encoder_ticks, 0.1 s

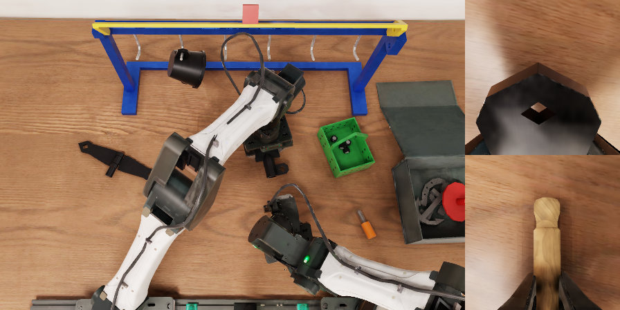R joints 59 80 24 -12 19 41, 176 -74 21, 45 10 -89, 22 -97 0, 17. L joints -38 141 120 -72 7 -50, 361 -48 43, -11 -7 -99, 23 -97 5, 58. Camera 42 35 898, 34 -1 -94, 0 -100 0
2720,2964,2320,1913,2260,2519,17,1611,3647,3419,1234,2124,1479,58

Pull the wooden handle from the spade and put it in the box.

2717,2919,2305,1919,2239,2543,2,1629,3615,3365,1265,2123,1514,17
